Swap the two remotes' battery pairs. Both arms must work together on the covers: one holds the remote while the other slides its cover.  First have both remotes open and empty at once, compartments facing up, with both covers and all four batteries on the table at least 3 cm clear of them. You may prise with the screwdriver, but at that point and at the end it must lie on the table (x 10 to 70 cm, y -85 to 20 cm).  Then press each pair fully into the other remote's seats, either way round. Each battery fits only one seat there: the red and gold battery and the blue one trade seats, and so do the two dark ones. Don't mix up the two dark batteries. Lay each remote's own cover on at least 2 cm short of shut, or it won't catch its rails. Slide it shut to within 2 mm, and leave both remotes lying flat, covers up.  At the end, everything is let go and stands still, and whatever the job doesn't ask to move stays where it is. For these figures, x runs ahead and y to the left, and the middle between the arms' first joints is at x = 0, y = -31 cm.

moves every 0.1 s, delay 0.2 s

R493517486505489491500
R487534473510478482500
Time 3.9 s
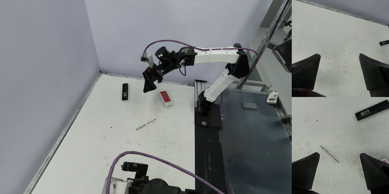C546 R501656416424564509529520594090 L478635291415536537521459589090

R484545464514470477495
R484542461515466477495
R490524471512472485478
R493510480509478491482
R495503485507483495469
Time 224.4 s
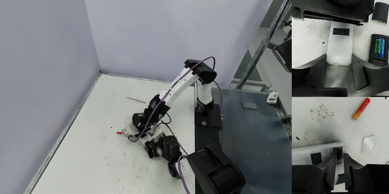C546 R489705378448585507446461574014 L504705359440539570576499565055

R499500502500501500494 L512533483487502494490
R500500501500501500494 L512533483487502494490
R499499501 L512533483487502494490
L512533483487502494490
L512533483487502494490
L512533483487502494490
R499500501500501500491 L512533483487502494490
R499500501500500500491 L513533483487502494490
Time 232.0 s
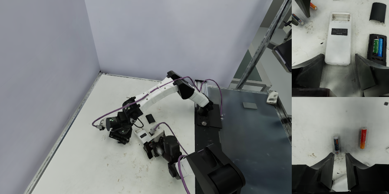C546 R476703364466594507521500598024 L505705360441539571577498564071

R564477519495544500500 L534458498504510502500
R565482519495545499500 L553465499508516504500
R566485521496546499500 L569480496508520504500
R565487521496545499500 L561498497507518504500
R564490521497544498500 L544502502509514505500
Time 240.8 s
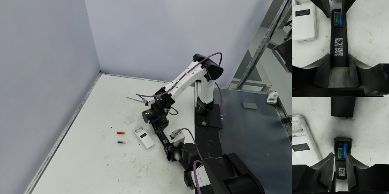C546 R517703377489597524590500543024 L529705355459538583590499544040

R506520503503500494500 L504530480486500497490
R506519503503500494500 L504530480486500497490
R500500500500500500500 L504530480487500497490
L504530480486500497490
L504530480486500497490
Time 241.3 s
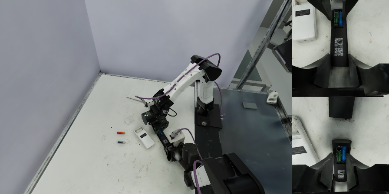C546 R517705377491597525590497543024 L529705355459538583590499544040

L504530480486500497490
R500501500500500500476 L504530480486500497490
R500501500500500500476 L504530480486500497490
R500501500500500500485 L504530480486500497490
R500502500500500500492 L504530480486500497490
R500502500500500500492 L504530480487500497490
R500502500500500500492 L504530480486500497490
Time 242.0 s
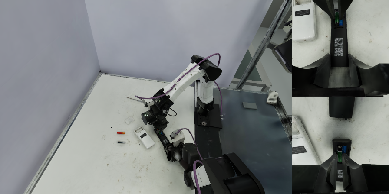C546 R517704377491597524590497543009 L529705356459538583590499544040

L504530480486500497490
L504530480486500497490
L504530480486500497490
L504530480486500497490
L504530480487500497490
L504530480486500497490
R501502501 L504530480486500497490
R502502501 L504530480486500497490
R502502501 L504530480487500497490
R502502501 L504530480486500497490
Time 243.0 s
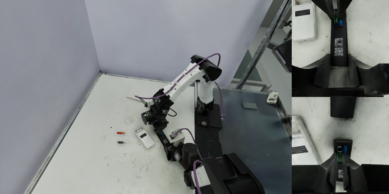C546 R517704377491597524590498543009 L529705356459538583590499544040

R502502501 L504530480486500497490
R502502501 L504530480486500497490
R502502501 L504530480486500497490
R502502501 L504530480486500497490
R502502501 L504530480486500497490
R502502501 L504530480487500497490
R502502501 L504530480486500497490
R502501501 L504530480486500497490
R502502501 L504530480486500497490
R502501501 L504530480487500497490
R502501501 L504530480486500497490
R502501501 L504530480486500497490
R502502501 L504530480486500497490
R502502501 L504530480487500497490
R502501501 L504530480486500497490
R502493501 L504530480486500497490
R502485501 L504530480486500497490
R505480506500494499492 L504530480487500497490
R506474511500487500492 L504530480486500497490
R510477521499473501492 L504530480486500497490
R515484531499462501492 L504530480486500497490
R521496541500454500492 L504530480486500497490
R520503541500449500492 L504530480486500497490
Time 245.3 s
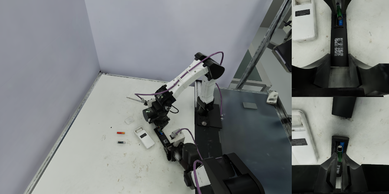C546 R520699381486597522580498559009 L529705356459538583590499544040

R516506535498445500492 L504530480486500497490
R513507531496443501492 L504530480486500497490
R506515519495455502492 L504530480486500497490
R501524509495466502492 L504530480487500497490
R494519498495479503492 L504530480486500497490
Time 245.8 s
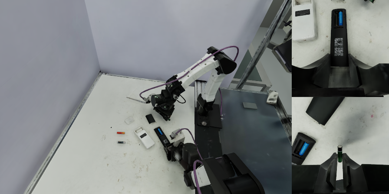C546 R531702399480597514537494593009 L529705356459538583590499544040

R491512494495487503492 L504530480487500497490
R489505493495494503492 L504530480486500497490
R492503494495497503492 L504530480487500497490
R495503494495498501492 L504530480486500497490
R496503495495499501492 L504530480486500497490
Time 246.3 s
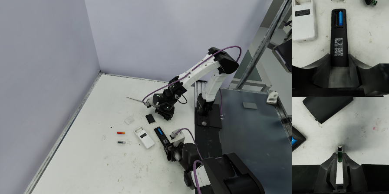C546 R530706399476597510520495598009 L529705356459538583590499544040

R497503495495499500492 L504530480486500497490
R497503495495500500492 L504530480487500497490
R497503495496500500492 L504530480486500497490
R497503496496500500492 L504530480486500497490
R497503496496500500492 L504530480486500497490
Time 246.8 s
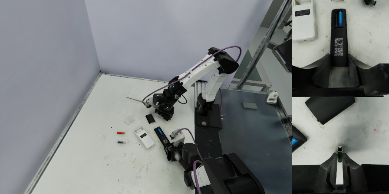C546 R530706399476597509519495598009 L529705356459538583590499544040

R497503496496500500492 L504530480486500497490
R497503496496501500492 L504530480486500497490
R497503496496501500492 L504530480486500497490
R497503496496500500492 L504530480486500497490
R498502496496500501492 L504530480487500497490
R498502496496500501492 L504530480486500497490
R498502497497501500492 L504530480486500497490
R498502497497501500492 L504530480486500497490
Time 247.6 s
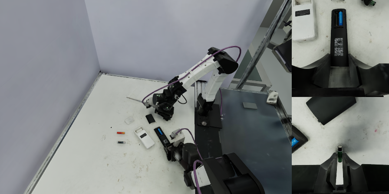C546 R530706399476597508519497598009 L529705356459538583590499544040

R498502497497501500492 L504530480486500497490
R498502497497501500492 L504530480487500497490
R498502497497501500492 L504530480487500497490
R498502497497501500492 L504530480486500497490
R498501497 L504530480486500497490
R498501498 L504530480487500497490
R499500498 L504530480487500497490
R499500499499500501516 L504530480486500497490
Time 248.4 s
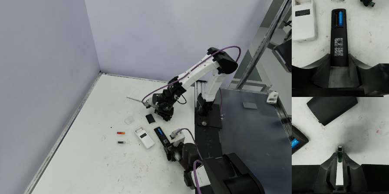C546 R530707399477597506519498598009 L529705356459538583590499544040

R499500499499500501516 L504530480486500497490
R500500499500500501515 L504530480486500497490
L504530480486500497490
L504530480486500497490
L504530480486500497490
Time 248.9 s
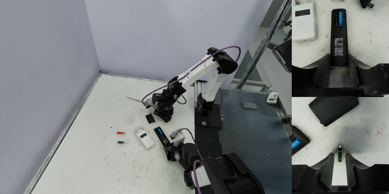C546 R529707398476597506519499598024 L529705356459538583590499544040

L504530480486500497490
R500485499500501500500 L504530480486500497490
R498470498501503499500 L504530480486500497490
R493466489505515496500 L504530480486500497490
R486464480509526495500 L504530480486500497490
R486475474514536492500 L504530480486500497490
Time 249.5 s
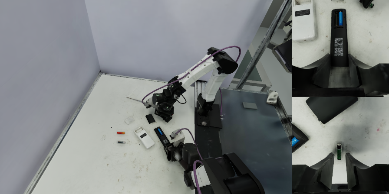C546 R528701396478597507524498597024 L529705356459538583590499544040

R492489475517543486500 L504530480487500497490
R497494480520548485496 L504530480486500497490
R496491481521550486500 L504530480486500497490
R497490482522550487495 L504530480486500497490
R499490483522548486500 L504530480486500497490
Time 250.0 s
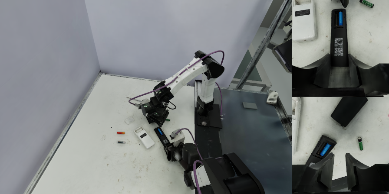C546 R519699382499596527563480575021 L529705356459538583590499544040

R506501492519537488500 L504530480486500497490
R512511500516526490500 L504530480486500497490
R518507506512515492500 L504530480486500497490
R515500506508508494500 L504530480486500497490
R512495505506504495500 L504530480486500497490
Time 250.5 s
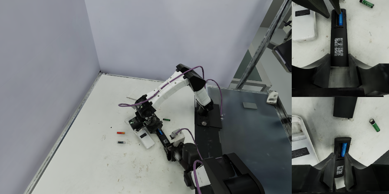C546 R516703377518591537583466544019 L529705356459538583590499544040

R512494504505502495500 L504530480486500497490
R512494504505501495500 L504530480486500497490
R512494504505500495500 L504530480486500497490
R512494505504500495500 L504530480487500497490
R512494505504499494500 L504530480486500497490
